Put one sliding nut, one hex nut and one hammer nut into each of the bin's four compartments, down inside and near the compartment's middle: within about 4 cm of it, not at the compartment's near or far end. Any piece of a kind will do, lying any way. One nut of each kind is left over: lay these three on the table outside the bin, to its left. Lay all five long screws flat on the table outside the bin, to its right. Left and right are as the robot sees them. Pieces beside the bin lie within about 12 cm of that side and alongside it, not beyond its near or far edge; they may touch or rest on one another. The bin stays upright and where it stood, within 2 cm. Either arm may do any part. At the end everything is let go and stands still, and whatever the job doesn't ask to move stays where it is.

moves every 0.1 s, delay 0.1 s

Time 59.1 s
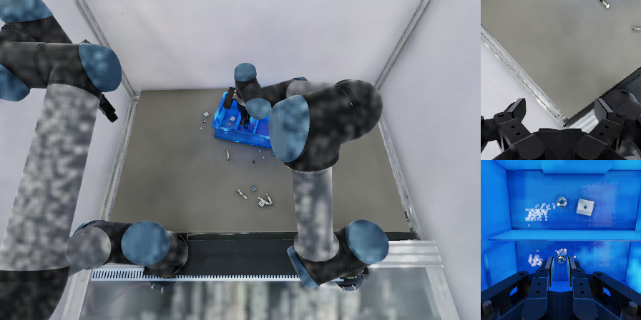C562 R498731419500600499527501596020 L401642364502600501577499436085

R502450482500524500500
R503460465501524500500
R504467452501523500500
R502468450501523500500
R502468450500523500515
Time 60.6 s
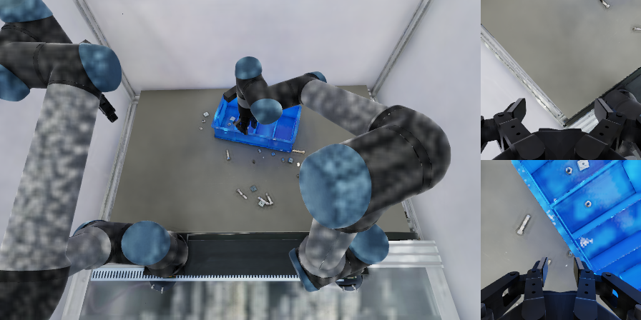C562 R500706393501600500575500566035 L401642364502600501577499436085

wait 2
R500504493
R499515476500503500500
R498529452500506501500
R500541431500509501500
R504547417500510500500
R509547412500510500500
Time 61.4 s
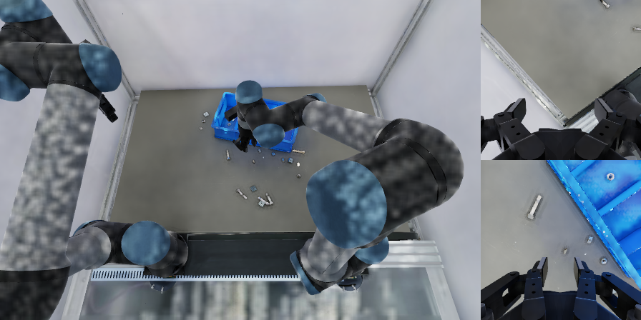C562 R500717375500600500580500561035 L401642364502600501577499436085

R513542416500510500500
R514534429500508500500
R510521454500506500500
R505509479
R501502496
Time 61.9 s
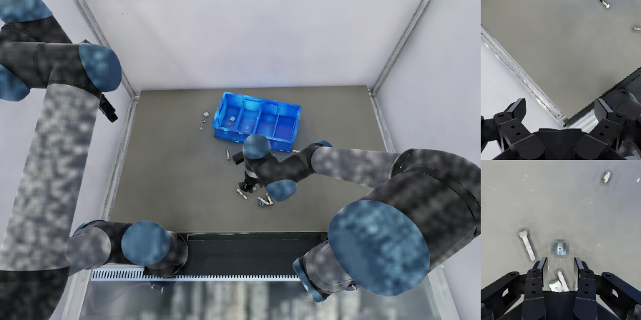C562 R506732344500600499587500550035 L401642364502600501577499436085

hold
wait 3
R497503504
R496506507
R494508510
R494507510
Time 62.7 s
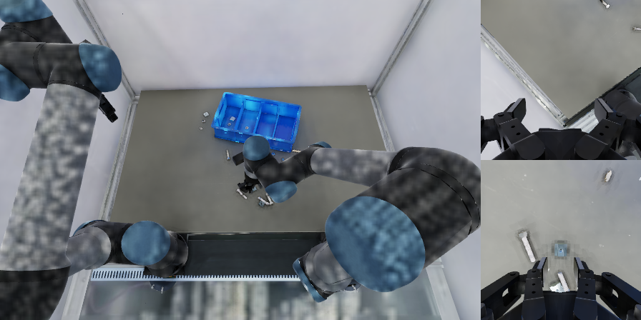C562 R505734344500600500587500550035 L401642364502600501577499436085

R496510508
R498513504
R499513501
R500510501
R500506500
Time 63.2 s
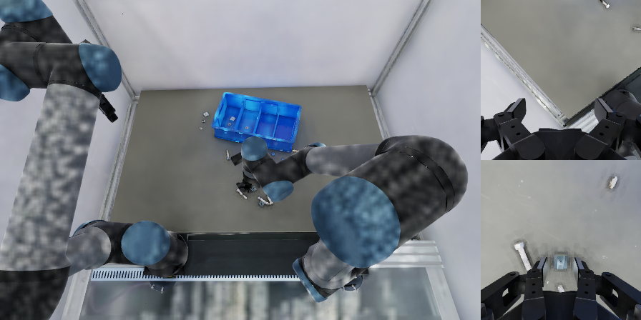C562 R504738347500600500587500550035 L401642364502600501577499436085

R500504500
hold
hold
R501500500500501500466
R501500500500501500466
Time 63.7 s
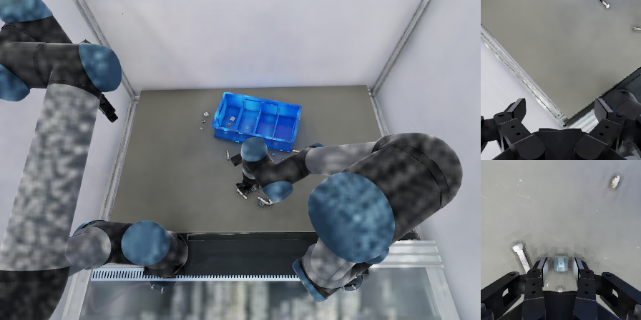C562 R504739347500600500587500550034 L401642364502600501577499436085

R500500500500501500468
R500500500500500500482
R500481500500500500482
R500462500500500500482
R499453520500494500490
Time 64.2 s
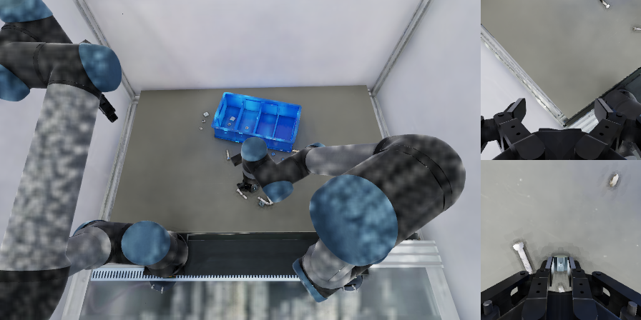C562 R504734346500600500587500549018 L401642364502600501577499436085

R498459540500488500490
R497464556500483500490
R498464557500483500490
R498465558500483500490
R499465559500483500490
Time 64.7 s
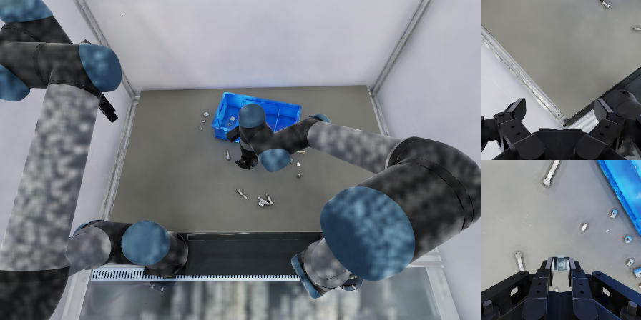C562 R502717367500600499573500568018 L401642364502600501577499436085

R499466559500483500490
R499466558500483500490
R499466558500483500490
R499466558500484500490
R501478538500490500490
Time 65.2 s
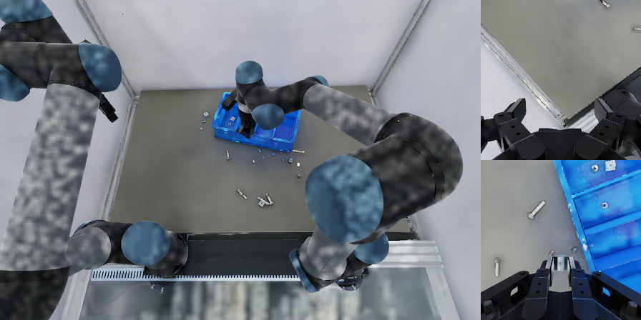C562 R501703390500600500555500584018 L401642364502600501577499436085

R502490518500496500490
R503500501
R502499502
R502499502
R502499502
R502500501
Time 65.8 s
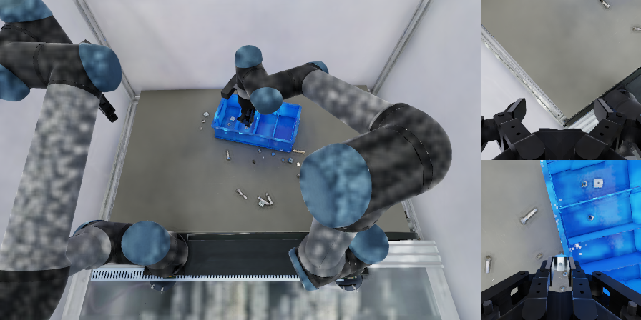C562 R501699397500600500549500587018 L401642364502600501577499436085

hold
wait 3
R499506508
R497524528
R494549552
R494572568
